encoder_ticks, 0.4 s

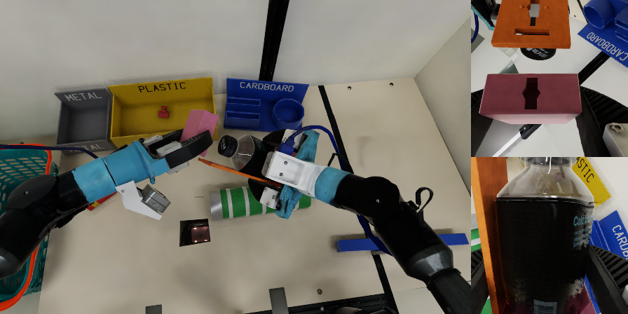R joints 7 72 -45 55 32 -103, 335 -132 177, 59 52 -62, 81 -45 39, 75. L joints -18 88 -57 77 -46 72, 359 -6 271, 45 -88 -18, 56 43 -71, 66. Camera 114 -36 706, 41 -7 -91, -13 -99 2
2133,2869,1539,2679,2411,872,75,1839,3050,1400,2925,1528,2872,66

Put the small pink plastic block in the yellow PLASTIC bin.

2133,2869,1539,2679,2411,872,36,1838,3065,1370,2899,1569,2809,26
